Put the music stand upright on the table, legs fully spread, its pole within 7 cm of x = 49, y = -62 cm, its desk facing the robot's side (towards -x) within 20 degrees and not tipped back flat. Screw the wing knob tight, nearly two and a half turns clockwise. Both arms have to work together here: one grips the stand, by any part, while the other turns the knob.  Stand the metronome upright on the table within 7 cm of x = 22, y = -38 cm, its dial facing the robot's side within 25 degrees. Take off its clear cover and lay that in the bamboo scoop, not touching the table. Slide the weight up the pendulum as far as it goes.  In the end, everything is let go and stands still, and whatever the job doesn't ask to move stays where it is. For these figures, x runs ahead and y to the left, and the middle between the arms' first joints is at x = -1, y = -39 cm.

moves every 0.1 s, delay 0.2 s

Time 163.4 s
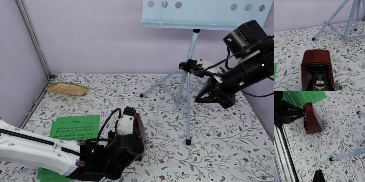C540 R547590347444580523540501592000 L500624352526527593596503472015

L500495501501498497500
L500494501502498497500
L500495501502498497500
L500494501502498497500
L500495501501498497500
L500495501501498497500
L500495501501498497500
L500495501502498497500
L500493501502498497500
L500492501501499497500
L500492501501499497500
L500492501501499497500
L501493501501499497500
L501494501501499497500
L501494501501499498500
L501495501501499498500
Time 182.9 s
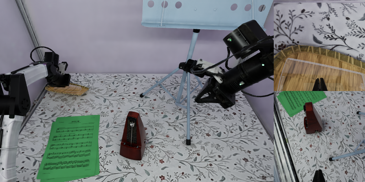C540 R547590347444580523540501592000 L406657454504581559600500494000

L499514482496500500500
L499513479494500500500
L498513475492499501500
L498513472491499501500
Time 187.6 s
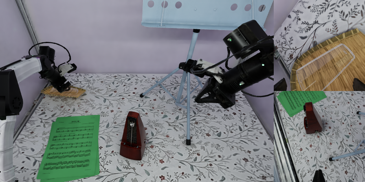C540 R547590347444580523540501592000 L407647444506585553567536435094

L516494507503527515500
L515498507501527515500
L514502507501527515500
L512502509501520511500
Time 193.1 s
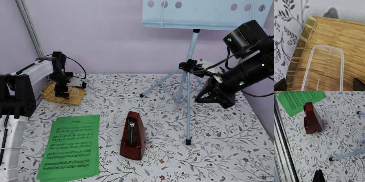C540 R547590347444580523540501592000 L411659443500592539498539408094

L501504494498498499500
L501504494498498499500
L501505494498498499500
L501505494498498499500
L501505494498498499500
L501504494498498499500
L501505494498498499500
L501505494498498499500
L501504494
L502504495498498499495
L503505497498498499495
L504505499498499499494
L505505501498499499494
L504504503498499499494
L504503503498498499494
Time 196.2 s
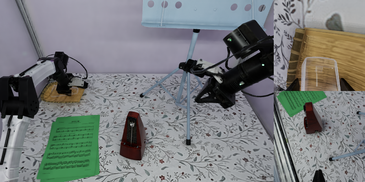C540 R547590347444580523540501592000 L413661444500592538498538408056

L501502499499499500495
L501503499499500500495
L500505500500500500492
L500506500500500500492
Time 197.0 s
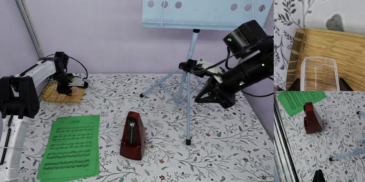C540 R547590347444580523540501592000 L413661444500593538499538407053

L504506509500505500500
L505506510499507500500
L505506507498508500500
L506507504497509500500
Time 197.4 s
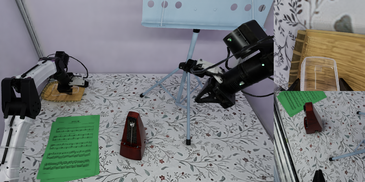C540 R547590347444580523540501592000 L413661447500592540499540408053

L506507498496508500500
L506507495495507499500
L505503492495506499500
L505498492495505499500
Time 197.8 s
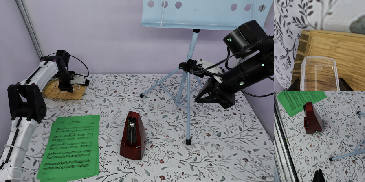C540 R547590347444580523540501592000 L413661451501591541496541409053

L505494492495505499500
L505490492496504499500
L505486493499504499500
L505487496500504499500
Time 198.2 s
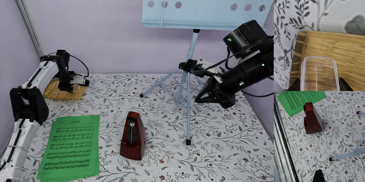C540 R547590347444580523540501592000 L414661450501592539495539408053

L504487498501504498500
L504486500502504498500
L504486500502504498500
L503486500502504499500
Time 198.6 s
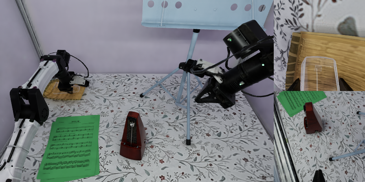C540 R547590347444580523540501592000 L414661448501593537494537407053

L503486501502504499500
L503486501502504499500
L503486501502504499500
L503486501502504499500
L503486501502504499500
L502487501502503499500
L502488501
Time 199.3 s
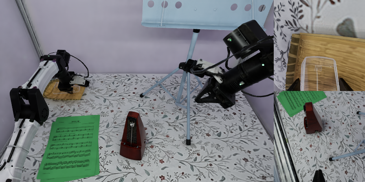C540 R547590347444580523540501592000 L414661448502593537493537407053

L500489501
L500490501
L500489501
L500490501
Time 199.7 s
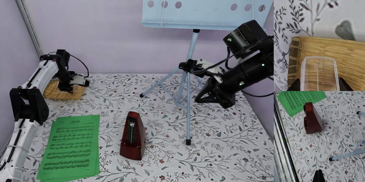C540 R547590347444580523540501592000 L415660448503593537492537408053

L499489501
L500489501
L499490501
L499489501
L499490501
L499489501
L499489501
L499489502
L499490501
L499486499
L499482496
L499480491501501500500
L499478488500502500500
L499478485499503500500
L499475489500503500500
L498476499503503500500
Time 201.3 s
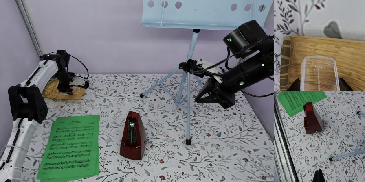C540 R547590347444580523540501592000 L415661444503595531490532406053

L498488499
L497498495
L497501494
L497498497
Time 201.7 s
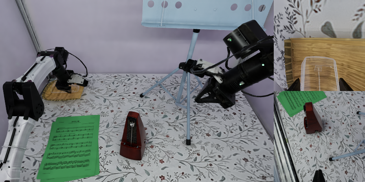C540 R547590347444580523540501592000 L415656442504595532488532406053

L497490502504500500500
L497489502505500500500
L497487503505500500500
L497487503504499499500
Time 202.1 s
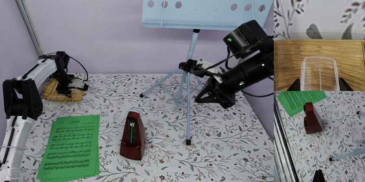C540 R547590347444580523540501592000 L415661440504596528487529405053

L497486504504499499500
L497487503504499499500
L497487503504499500500
L497487502503499500500
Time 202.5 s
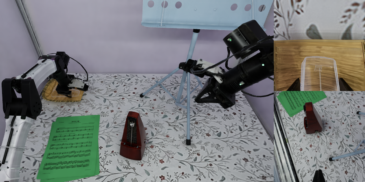C540 R547590347444580523540501592000 L415661440504596529487529405053

L496487501503499500500
L496486501503499500500
L496487501
L496487501
L496486501
L496487501
L496487501
L496487501
L496487501
L496487501
L497487501
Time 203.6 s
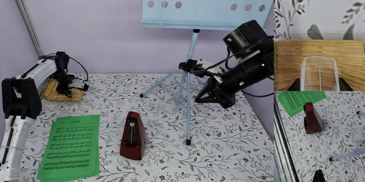C540 R547590347444580523540501592000 L415661440504595530487530406053

L498490502
L499496501
hold
L499504500
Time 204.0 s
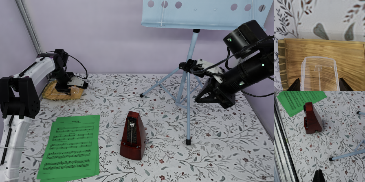C540 R547590347444580523540501592000 L415657440504595532487533406053

L499504500
L499504500
L499504500
L499504500
L500506500
L501508500
L502510500
L501512499
L501512499
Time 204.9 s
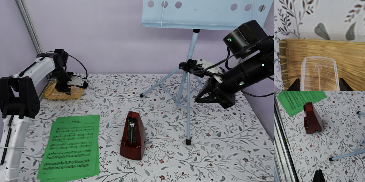C540 R547590347444580523540501592000 L415657441505594533487533407053

L501511500
L501506501
L501503502
L501501502
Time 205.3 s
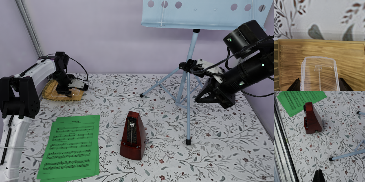C540 R547590347444580523540501592000 L415661440504595532487532406053

hold
hold
hold
L501501500500499500516
L501501500500499500516
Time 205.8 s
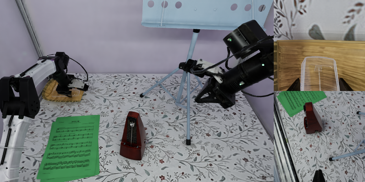C540 R547590347444580523540501592000 L415661440505595532487532406053

L501501500500499500513
L501502499
L501503499
L501503499
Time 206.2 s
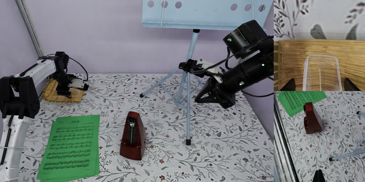C540 R547590347444580523540501592000 L415661441505594533487533407069

L501503499
L501503499
L500494496
L500486492
L500478489
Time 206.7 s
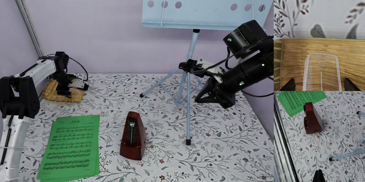C540 R547590347444580523540501592000 L415661441505594533487533407069

L499472486
L499471482
L499474477497499500500
L499476467495499500500
